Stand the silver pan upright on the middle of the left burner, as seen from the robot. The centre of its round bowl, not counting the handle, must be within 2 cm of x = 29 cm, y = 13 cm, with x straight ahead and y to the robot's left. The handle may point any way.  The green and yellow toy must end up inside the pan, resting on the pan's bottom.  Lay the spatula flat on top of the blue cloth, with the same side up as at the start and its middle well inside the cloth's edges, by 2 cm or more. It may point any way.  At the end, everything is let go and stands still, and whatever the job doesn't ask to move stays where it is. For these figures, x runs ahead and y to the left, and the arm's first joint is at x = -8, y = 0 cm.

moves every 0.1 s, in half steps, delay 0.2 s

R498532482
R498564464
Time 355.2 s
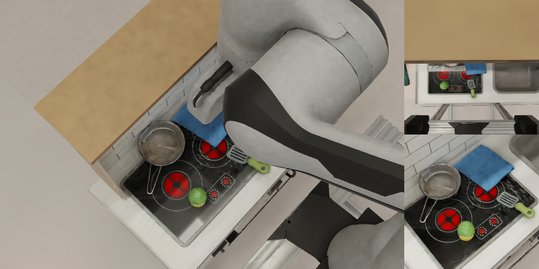C572 R515668324498600503570499572079e599585242

R490600449
R482610448
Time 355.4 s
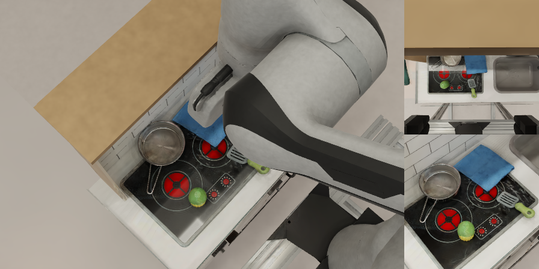C572 R515672322499600502570499572079e599585242

R471616454502500504492
R466618458501500506492
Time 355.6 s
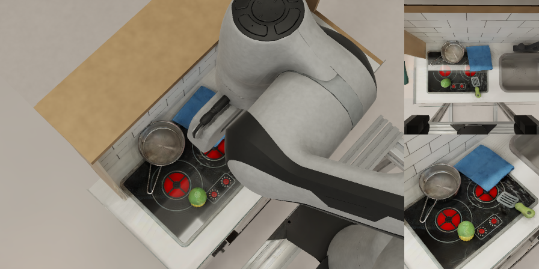C572 R514683316499600503570499572079e598584243

R464618464505500511494
R462616464507498513500
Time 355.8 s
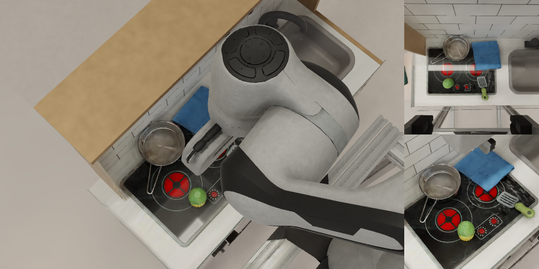C572 R511695311497600503569500572069e592582248

R460616465508484515492
R460616465507472513500
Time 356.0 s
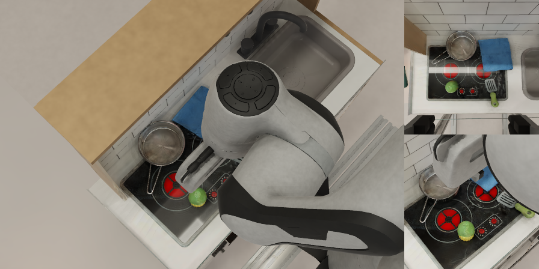C572 R508706307494600505569501572065e581579257

R463604472507470511500
R464594476507474509500
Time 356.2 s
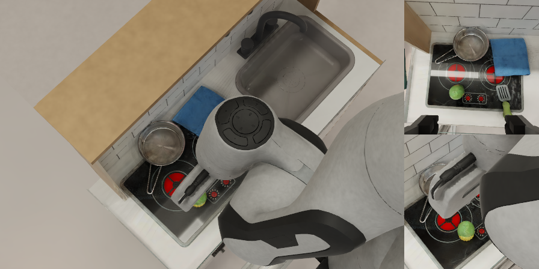C572 R504718303488599507563502577061e566579267

R472570483505482507500
R477558485502488504500
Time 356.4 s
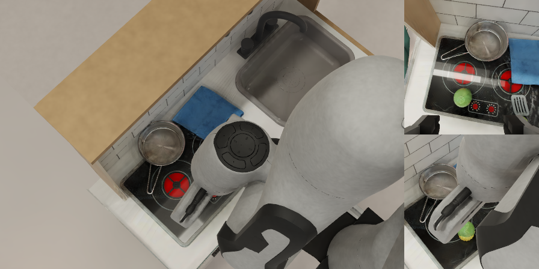C572 R500729300484598508554502584060e550583277

R489528495502494502500
R494508499
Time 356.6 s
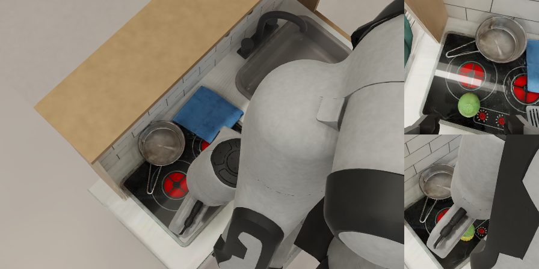C572 R498736298482598508549502587060e538589281

hold
hold
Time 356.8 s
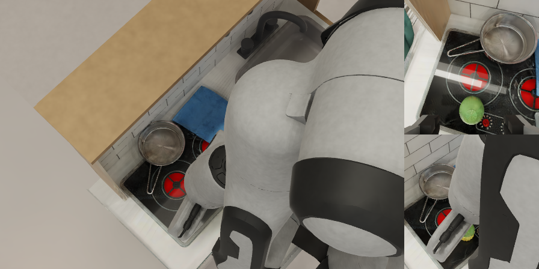C572 R497739298481598508548502588060e534591283

hold
hold
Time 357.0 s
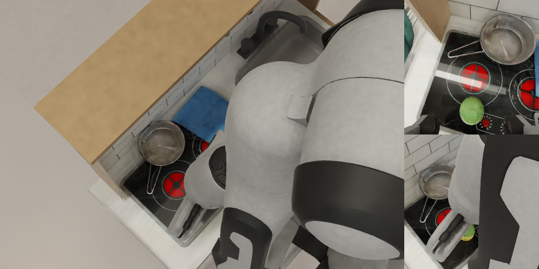C572 R497738298481598509548502588060e535591283

hold
R500524500
R500548498
R498560500
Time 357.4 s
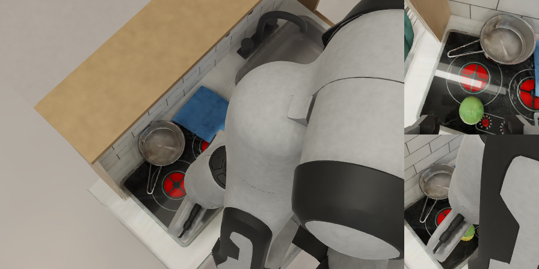C572 R497739298481598508548502588060e534592284

R496554502
R496536502
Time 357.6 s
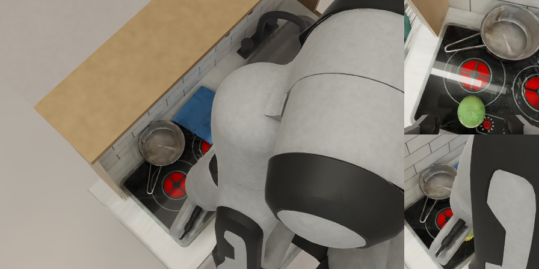C572 R497744298481598508548502588060e529596286

R496530500
R498518500500498500495
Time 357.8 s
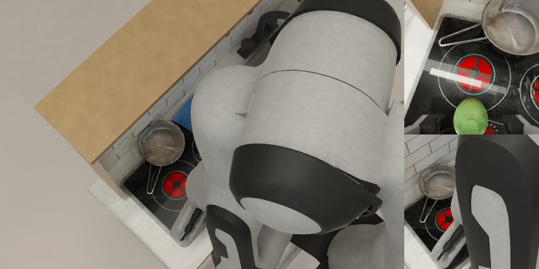C572 R497749298481598509548502588060e523601289

R498508500500498500495
R498500500500500502493
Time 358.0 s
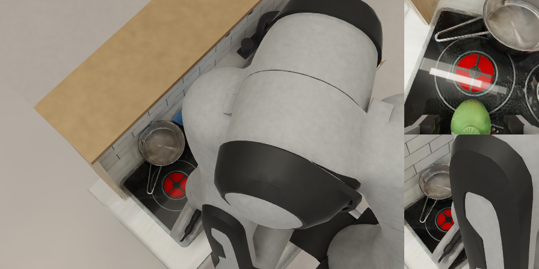C572 R497752298481598508548502588058e521604290

R498500500500500502493
R498500500498500500493
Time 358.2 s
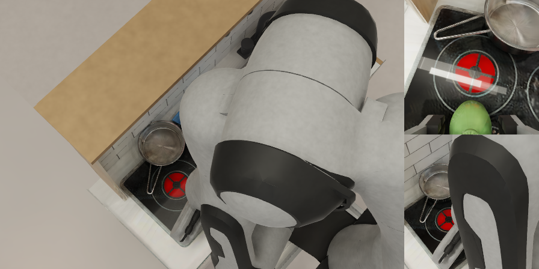C572 R497752298481598508547501588051e520605290

R500500498498500500493
R498500500500502500495
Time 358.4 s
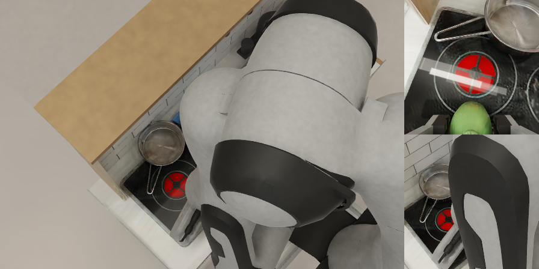C572 R497752298481598508547502588041e520605291

R498498500500500502493
R500500498500500500493
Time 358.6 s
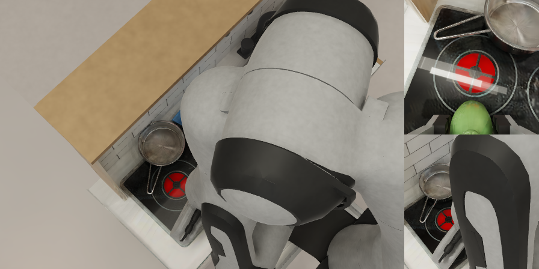C572 R497752298481598508547502588037e521605291

R502500500500500500495
R500500500500500500493
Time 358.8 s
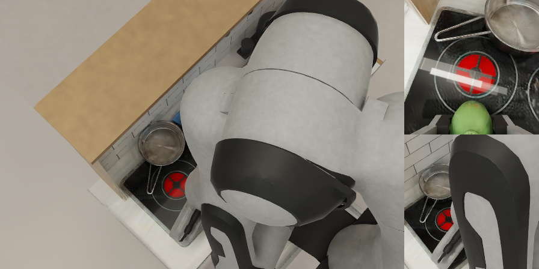C572 R497752298481598508548502588035e520605291

R500500500500500500493
R500500500500500500495
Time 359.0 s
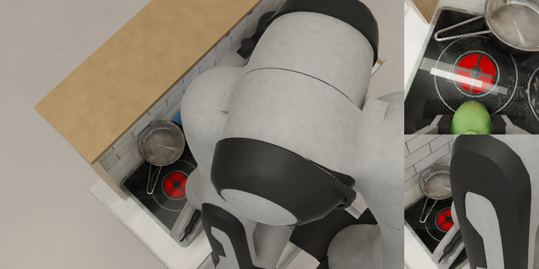C572 R497752298481598508548502588033e521605291

R500474500500500500506
R500448500
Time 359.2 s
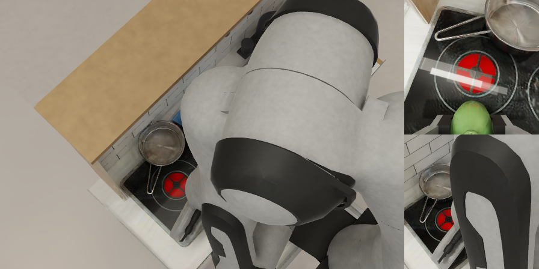C572 R497752298481598508548502588033e521605291

R488436531502512504500
R477446560505526511500
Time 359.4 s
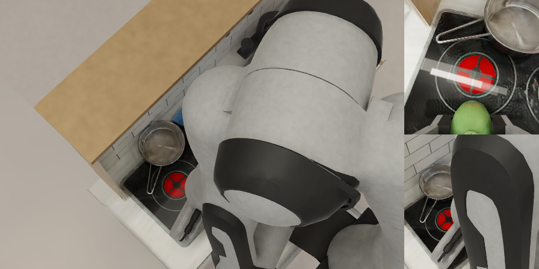C572 R496749298480598508547502588033e523602290

R456480584506532517500
R442500584506534519500
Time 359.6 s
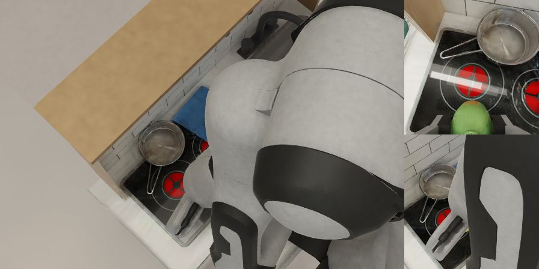C572 R495742302478597511553503585033e529596287

R440508572505522511500
R449506563502510502500
